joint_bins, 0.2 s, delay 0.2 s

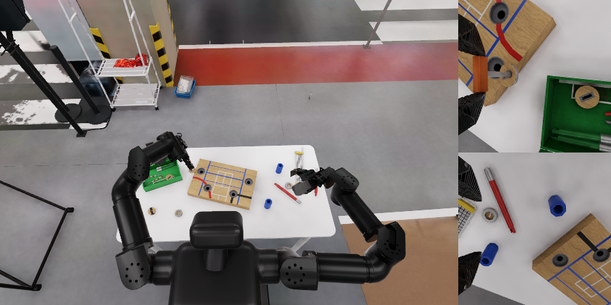R joints -121 -94 126 -111 5 -13 55, 430 -385 206, 34 25 -91, 79 45 42, 70. L joints -111 22 -135 -66 -101 -38 38, 588 172 148, 10 -21 -97, 90 43 0, 50. Camera -108 -42 1327, 55 -1 -84, -2 -100 -1

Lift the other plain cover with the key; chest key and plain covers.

128 128 128 128 128 128 128 189 123 140 121 123 115 142 140 20
